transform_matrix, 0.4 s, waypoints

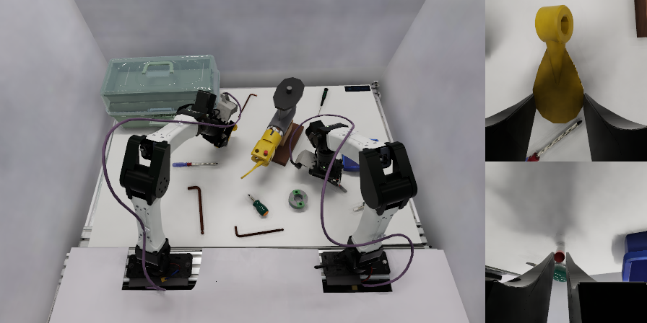R 266 -283 37, -9 -19 -98, 89 -45 1, 12. L 438 123 66, 41 -39 -82, -65 -76 4, 51. Camera -167 25 946, 50 2 -87, -1 -100 -2
right matrix: 0.445 0.891 -0.088 0.266 0.871 -0.453 -0.191 -0.283 -0.210 0.008 -0.978 0.037; gripper: 0.012
left matrix: 0.644 -0.648 0.408 0.438 -0.517 -0.761 -0.393 0.123 0.565 0.042 -0.824 0.066; gripper: 0.051

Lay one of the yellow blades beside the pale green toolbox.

right matrix: 0.461 0.881 -0.109 0.263 0.862 -0.474 -0.178 -0.279 -0.208 -0.012 -0.978 0.026; gripper: 0.034
left matrix: 0.606 -0.664 0.438 0.451 -0.550 -0.747 -0.373 0.118 0.575 -0.015 -0.818 0.027; gripper: 0.010
